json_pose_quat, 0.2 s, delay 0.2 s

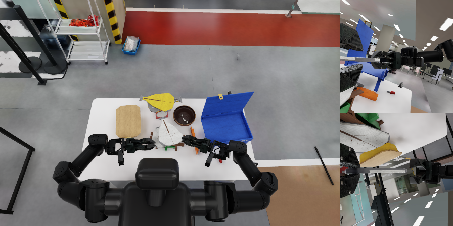R 401 -142 193, 37 92 -11, 29 0 96, 9. L 357 38 211, 8 -100 0, -32 -3 -95, 25. Camera -88 -32 1374, 49 -2 -87, 0 -100 2
{"right": {"position": [0.401, -0.142, 0.193], "rotation": [0.036, 0.242, 0.705, 0.666], "gripper": 0.009}, "left": {"position": [0.357, 0.038, 0.211], "rotation": [0.087, 0.145, -0.691, 0.703], "gripper": 0.025}}

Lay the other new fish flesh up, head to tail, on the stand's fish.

{"right": {"position": [0.415, -0.137, 0.196], "rotation": [-0.012, 0.207, 0.712, 0.671], "gripper": 0.000}, "left": {"gripper": 0.026}}
